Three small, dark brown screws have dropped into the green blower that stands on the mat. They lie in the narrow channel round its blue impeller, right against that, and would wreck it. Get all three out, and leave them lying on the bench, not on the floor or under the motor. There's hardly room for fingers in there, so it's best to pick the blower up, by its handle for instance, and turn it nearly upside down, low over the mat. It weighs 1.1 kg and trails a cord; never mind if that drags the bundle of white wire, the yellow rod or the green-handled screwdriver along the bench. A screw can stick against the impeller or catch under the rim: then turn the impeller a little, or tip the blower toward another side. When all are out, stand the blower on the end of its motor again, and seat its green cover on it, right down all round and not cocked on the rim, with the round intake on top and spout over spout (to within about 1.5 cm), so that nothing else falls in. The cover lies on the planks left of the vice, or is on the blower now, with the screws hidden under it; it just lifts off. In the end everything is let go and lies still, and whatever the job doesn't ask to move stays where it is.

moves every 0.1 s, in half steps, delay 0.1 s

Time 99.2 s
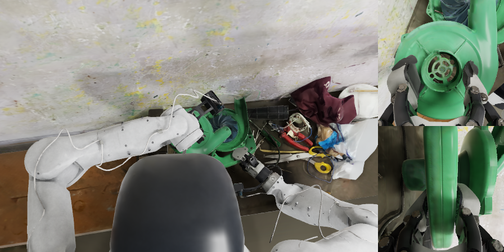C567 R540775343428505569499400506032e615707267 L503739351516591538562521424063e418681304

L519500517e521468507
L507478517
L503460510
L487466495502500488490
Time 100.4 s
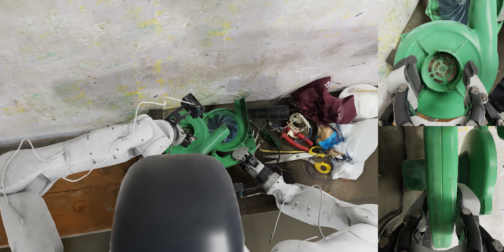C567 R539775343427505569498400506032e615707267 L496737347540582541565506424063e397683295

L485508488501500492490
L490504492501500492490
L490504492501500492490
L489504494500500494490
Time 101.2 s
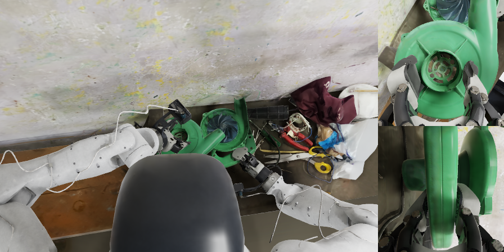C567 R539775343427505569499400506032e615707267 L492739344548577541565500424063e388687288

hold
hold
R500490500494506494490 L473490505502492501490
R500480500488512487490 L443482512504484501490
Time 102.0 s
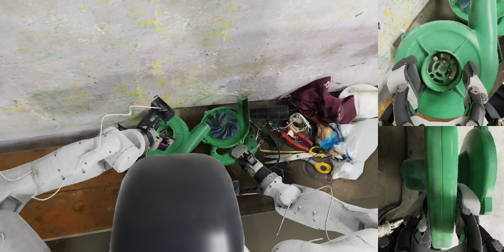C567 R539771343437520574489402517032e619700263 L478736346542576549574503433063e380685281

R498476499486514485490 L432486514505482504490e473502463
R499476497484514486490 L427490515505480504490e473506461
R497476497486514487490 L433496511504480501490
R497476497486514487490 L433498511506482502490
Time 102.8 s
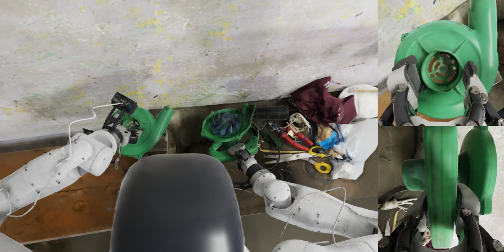C567 R538764341459550576476413544032e622693260 L451733352524574563589509455063e370683267

R494480498485514488490 L430498512504482501490
R489480496481514487490 L460500505502490501490
R489482494474518485490 L487500502e498508493
R487480494473518486490e477528543
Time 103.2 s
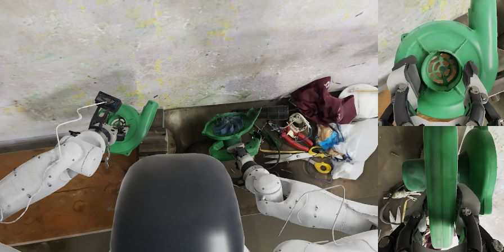C567 R538762340474565571476424561032e620694264 L441733353517572567593511464063e367682262

R486478497475516487490e471532547
R487486495472518488490
R488494492470518488490
R490490499472520490490
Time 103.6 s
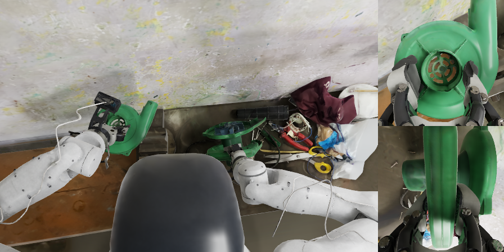C567 R535760337489581557481442579032e614699274 L440733353517572567593511464063e367683262

R493488502472520490490
R493486502471520492490
R493484502472520495490
R495480502472520495490e469418565
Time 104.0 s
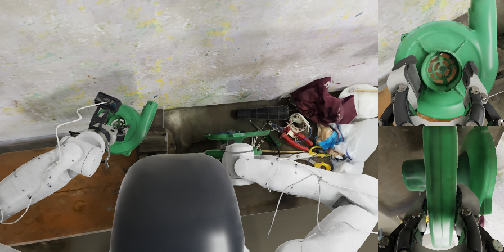C567 R533758335500593538494462592032e606700286 L440733353517572567593511464063e367683262

R502478505473518493490
R505476510474520495490
R506482506471520498490
R507486505472522503490
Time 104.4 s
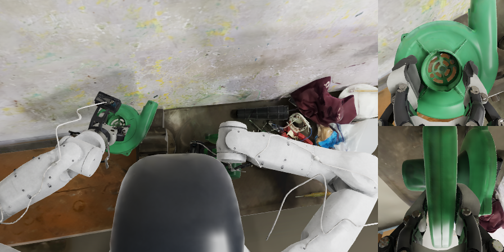C567 R531754334505599516509483598032e601687296 L440733353517572567593511464063e367683262

R508488507475524506490
R511490506474524508490
R511492504473524510490e502474501
R513494505475526512490e505474498
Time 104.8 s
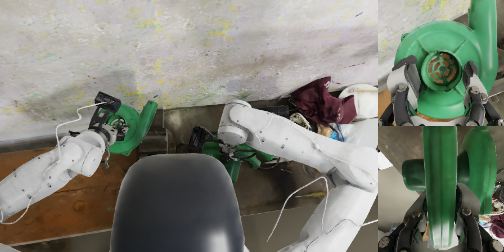C567 R531751334499600497527504596032e599682298 L440733353517572567593511464063e367683262

R514494507476526515490
R517496506478526516490
R517500506477526517490
R514504503476526519490e515490488
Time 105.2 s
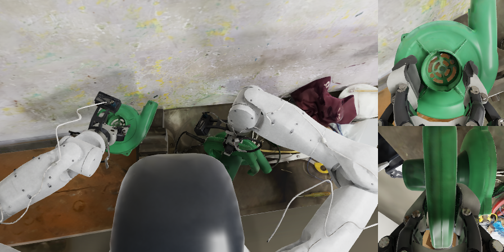C567 R532749334486597482543522587032e600679297 L440733353517572567593511464063e367683262

R514508503478526520490e515486488
R518510504481528519490
R519512507481528519490
R516518501479528523490
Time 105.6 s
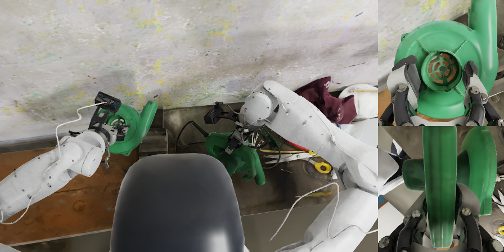C567 R533749335468591473555541573032e603679294 L440733353517572567593511464063e367683262

R513518500481526525490
R513522500479526524490e516510484
R513524500479524524490e511510487
R516528501479524524490
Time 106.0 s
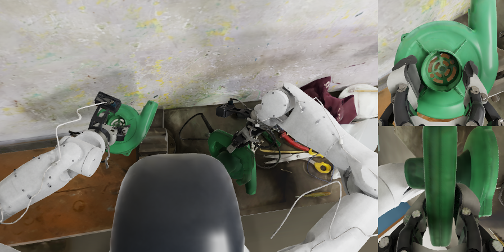C567 R534752335449580470559559555032e606682291 L440733353517572567593511464063e367683262

R514528503480526527490
R511532498482526528490
R510530497482524528490
R508518496490514518490
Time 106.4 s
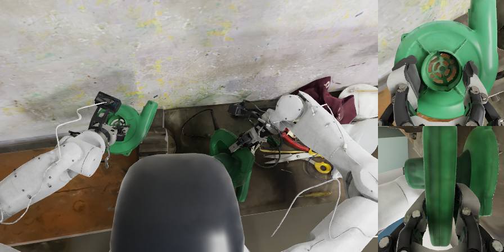C567 R536757336431566471556575536032e608686288 L440733353517572567593511464063e367683262

R507516498492514516490
R503514499493516521490
R504516499491516520490
R506512496494508513490
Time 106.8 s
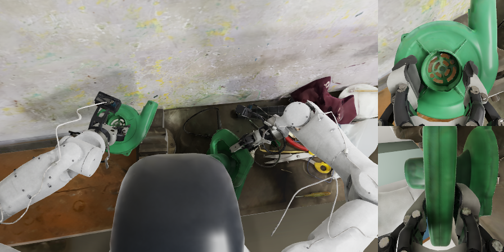C567 R536760336421556476551583525032e609690286 L440733353517572567593511464063e367683262

R503508497498506512490
R501508498497510514490
R503510499495512515490
R505512498495512515490
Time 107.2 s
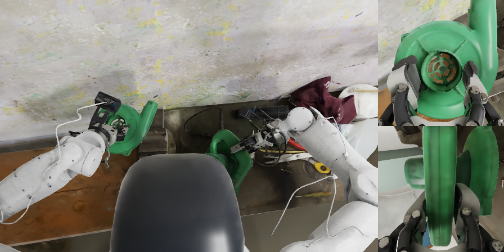C567 R536762336416549479546587519032e610692285 L440733353517572567593511464063e367683262

R503510499497510514490
R503506499499504510490
R503500497500500506490
hold
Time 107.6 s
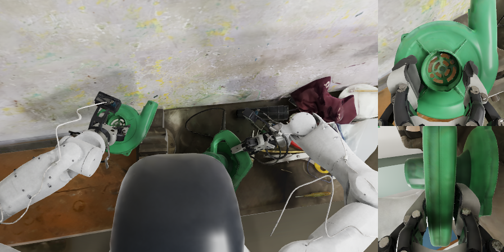C567 R537763336412544482542590514032e610694284 L440733353517572567593511464063e367683262

hold
hold
hold
hold
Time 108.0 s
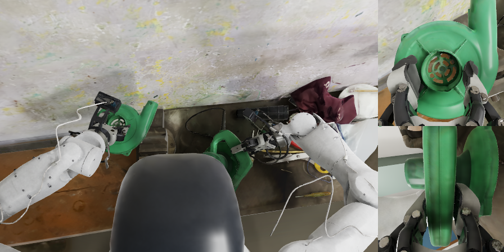C567 R536763336412543482541590515032e610694284 L440733353517572567593511464063e367683262

hold
hold
hold
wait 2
R484484499506492487490
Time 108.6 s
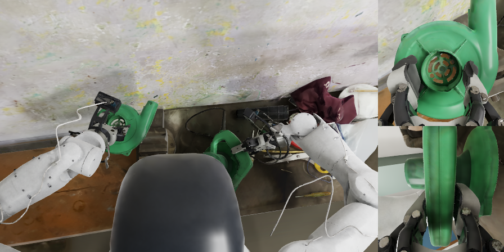C567 R537763336411543482540590515032e610694284 L440733353517572567593511464063e367683262

R467466497511484474490
R466450499516478472490
R478452503518476472490
R489464501518476472490
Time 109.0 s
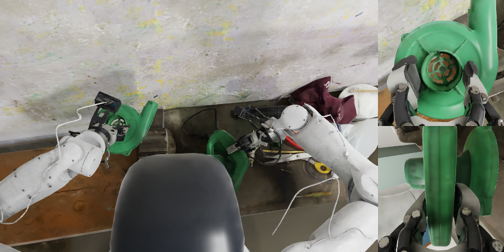C567 R533758335422558476553581525032e610689285 L440733353517572567593511464063e367683262

R490468499520476473490
R489470501522478474490
R489472501522478474490
R487476500524476474490
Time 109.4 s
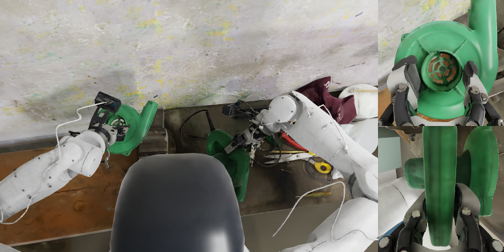C567 R532753335439575474562565544032e609683288 L440733353517572567593511464063e367683262

R488480498524476474490
R488484498524478474490
R490488499525478477490
R489494501527478478490
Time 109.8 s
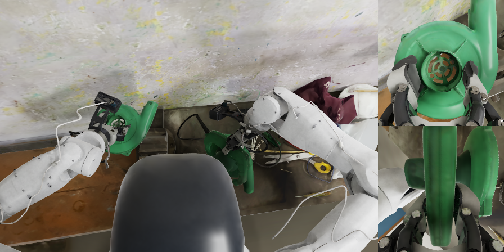C567 R530750334458588479563546563032e607678291 L440733353517572567593511464063e367683262

R491498501527478478490
R489500501529478478490
R490502503530478481490
R490506503529478483490
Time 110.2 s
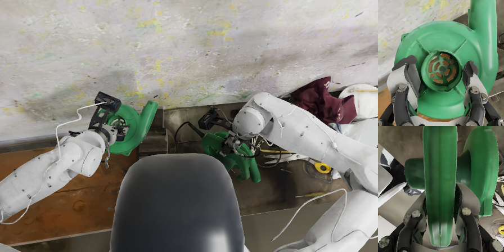C567 R528750333474596490557523578032e605674293 L440733353517572567593511464063e367683262

R492508504532478481490
R494510504533478484490
R494510504532478486490
R498512506532478486490e492482506
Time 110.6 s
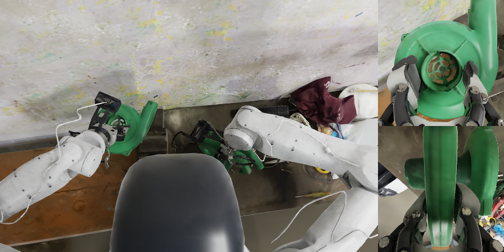C567 R527752333486599507546500589032e603672294 L440733353517572567593511464063e367683262

R498512506532478486490e492484506
R499512508534478486490
R499514508536478489490
R499514508537478492490
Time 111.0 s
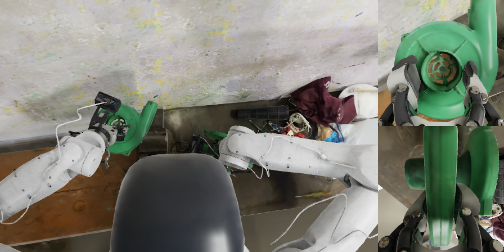C567 R527755334492596527530477592032e602670295 L440733353517572567593511464063e367683262

R502512507536478493490
R501506509536478493490
R502502507535480495490
R499500508537480498490e512518489
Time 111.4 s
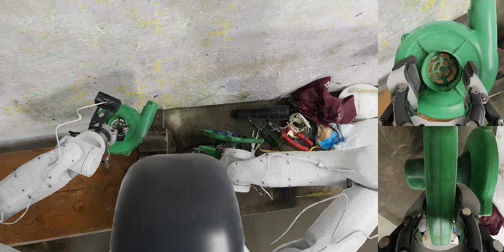C567 R527758334491588547514454588032e603671294 L440733353517572567593511464063e367683262

R499500508537480498490e515522488
R501506504534480499490
R501510503536480500490
R501512503537480502490 L523498500496500499490
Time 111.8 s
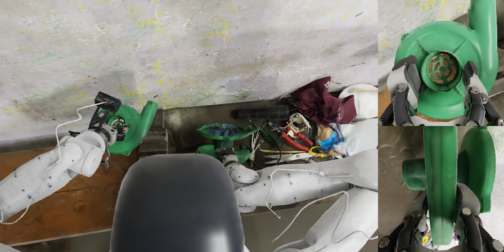C567 R527759335485574566501434575032e605675292 L440733353517572567593511464063e368683263

R499514502535480504490 L544498501492500497490
R500518500534480505490 L558494503493500495490
R501520503536480506490e511540487 L554494502493500495490
R501524503535478508490e509546486 L555494500492500497490
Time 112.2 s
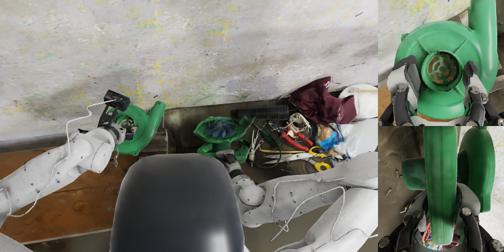C567 R527762335473555579493417556032e606680292 L449733353518575563593508464063e371685269

R500526500533480509490 L554494502492500497490
R500526500535480510490 L556494503493502495490e534518542
R496528499535478510490 L554496502493500495490e536522538
R492528497530478510490e506560477 L551498501493500495490
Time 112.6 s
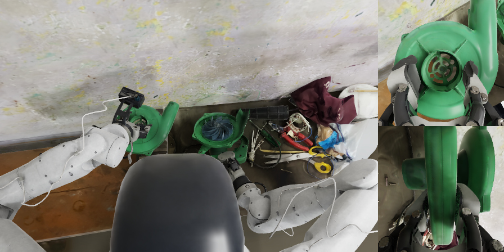C567 R528767336459534585492406534032e606689290 L460732353520578559593504463063e377687277

R493524495526480511490e510558470 L544498501493500495490
R496512499523486512490 L534496501
R497502501514492507490 L518496502
R489500501513492506490 L515498501498500499490
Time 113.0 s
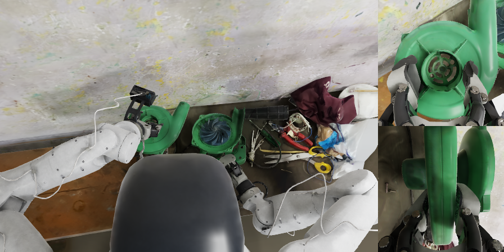C567 R529773335450519584494402519032e607698286 L468732353522580556593500463063e383689283

R485494501514488509490e508528477 L515498501
R485496499512488508490e510530472 L516498501496500499490
R494496498510492508490 L513498500e514510509
R496496501510494508490 L512498502e512510508
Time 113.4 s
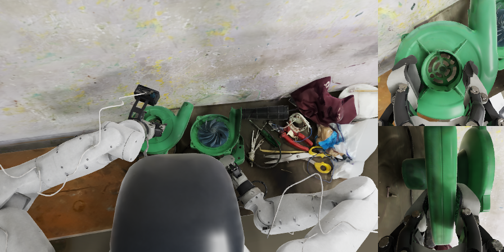C567 R528775335445513582496401513032e607703283 L470731353523581555593499463063e385689285

R489492501512492508490 L513500500
R485492499512492508490e503522480 L511500499498500499490
R488492498510492508490e507524475 L511500499
R492490497507494505490 L506498500
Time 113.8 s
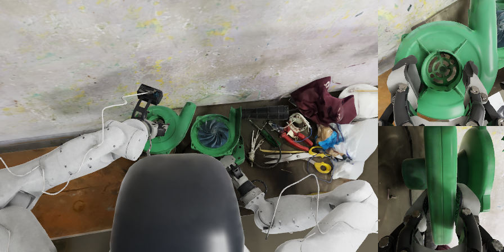C567 R528776335442508581498400508032e607706281 L473731353523581554593498463063e387690286

R494488500505496504490
R489484501504496506490
R490484499504496506490
R488484498504496506490
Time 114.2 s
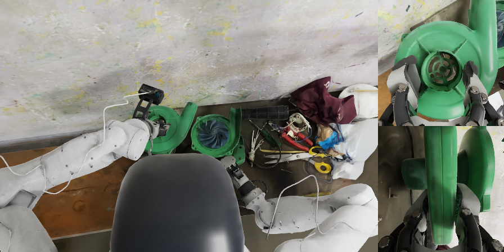C567 R529777335442507581498400507032e608707280 L474731353523581554593498463063e387690287

R490490499
R494494500
R496496499
hold
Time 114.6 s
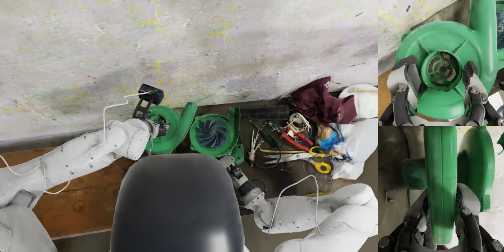C567 R528775335441505580500400506032e608707280 L473731353523581554593498463063e388690287

hold
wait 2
R500508500 L528508503
R499516497 L557516505
R499522496 L576518501
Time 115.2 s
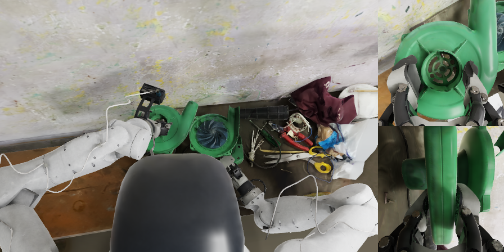C567 R527776335440504580501400506032e607708279 L476732354523581554593498464063e390691289

R499520496e503522480 L575518503
R501518498e505522474 L575516505504500501490
R504516499 L573518504
R509518499 L573518504e567528521
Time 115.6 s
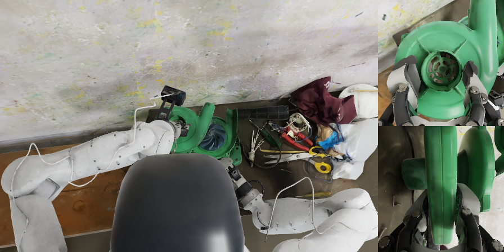C567 R526779335440503580501400505032e607712277 L491736354522581555593499464063e402693296

R506520496 L575518505e568530517
R505522493e503516478 L577520499501500498490
R505522493e507514475 L571524501
R509520493498502495490 L565530501
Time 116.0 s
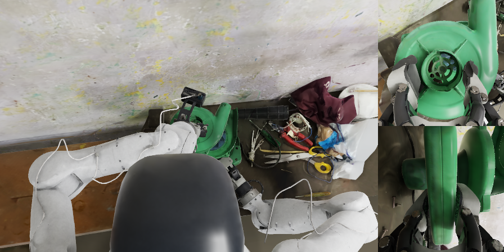C567 R526779335440502580502400504032e607713276 L505739355522580556593499464063e415697299

R509518493496502494490 L549526500
R511518493496502494490 L536526500e538532494
R511518493496502494490e507506479 L527528501e531538490
R511518493496500494490e509508475 L527532495
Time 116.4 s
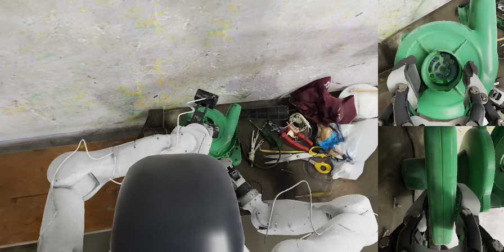C567 R526779335440502580502400504032e607714274 L514744356522579557593500464063e424700300

R511518493 L516520497
R508514496 L513514498
R505510498 L513514500
R503504499 L516516497e517526487
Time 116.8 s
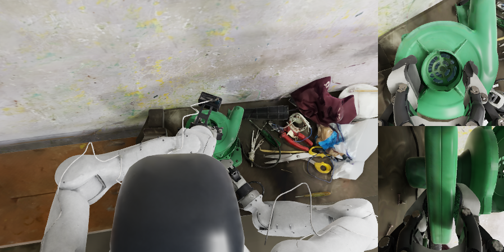C567 R527781334440504580501400505032e608715271 L516748356522580556593499464063e427704298

R502504501e505508479 L511512498e515528486
Re506510477 L513514494
L510510497
L511508499
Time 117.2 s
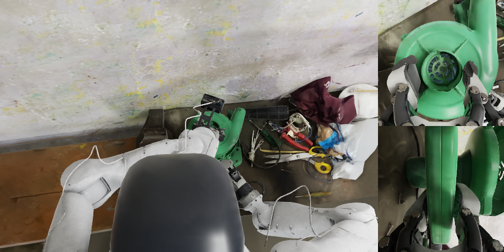C567 R527781334440504580500400505032e609716269 L518750356522580556593500464063e429708297

L511508499
L507506498e511522487
Re504508482 L505504498e508520488
Re503506484 L506504496
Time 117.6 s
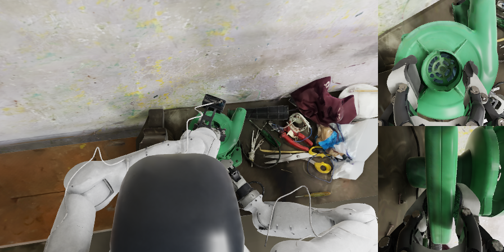C567 R527781334440504580500400505032e609716269 L519751356522580557593500464063e431710296

L505500498
L503500497
L503500497
hold
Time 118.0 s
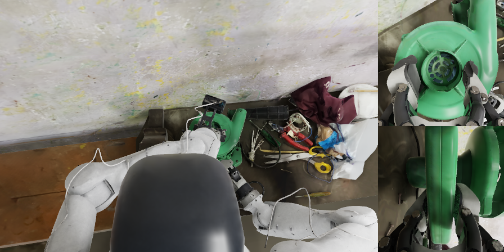C567 R527781334440504580500400505032e609717267 L519752356522580556593500464063e431711295

hold
hold
L503506497505498504490
L505514493508494507490
L505520491505496504490
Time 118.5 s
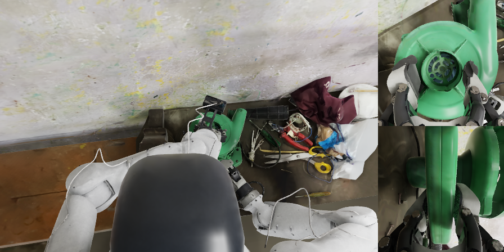C567 R527781334440504580500400505032e609717267 L520752356520579558594501465063e432711295

L501518498e508524484
L497516501e506526483
L499516497498496499490
L498514499498492499490
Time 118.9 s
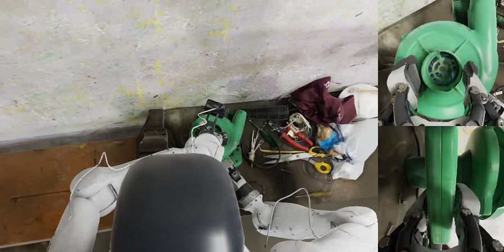C567 R527781334440504580500400505032e609717267 L520755355519578560594503467063e434714293

L497510501500486500490
L498508499499486502490e524516487
L499506497499486502490e528524480
L499508497498484499490
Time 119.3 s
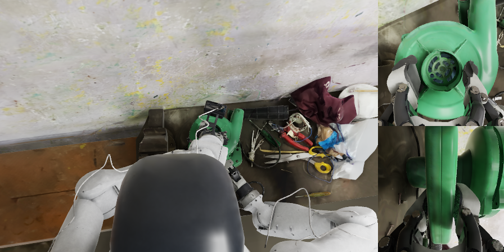C567 R527781334440504580500400505032e609717267 L520756355513578561597504475063e437716291

L499508497498484499490
L499508497498484499490
L499510496499484497490
L499510496497486497490
